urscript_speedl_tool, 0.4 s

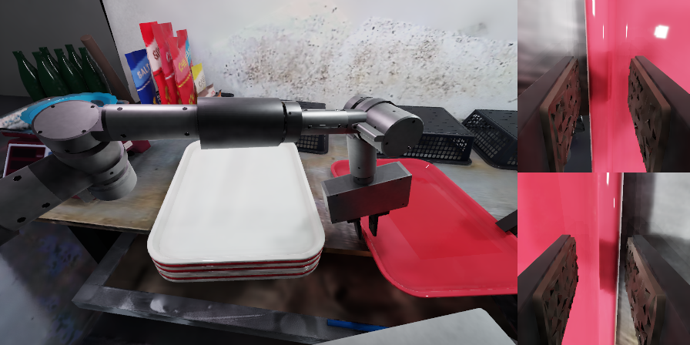R 582 417 337, -50 87 -2, 87 50 3, 22. L 242 414 325, 31 95 1, 95 -31 4, 23. Base. Head -11 37. Camera 448, 0 61 79, 100 0 0

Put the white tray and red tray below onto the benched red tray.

speedl(in_tool([0.008, -0.106, -0.068, 0.00, 0.01, 0.02]), a=5) # right
rq_move(185) # right
speedl(in_tool([-0.007, -0.017, -0.122, 0.00, -0.01, 0.02]), a=5) # left
rq_move(183) # left
set_base([0.000, 0.000, -0.005])
set_head([0.00, 0.00])
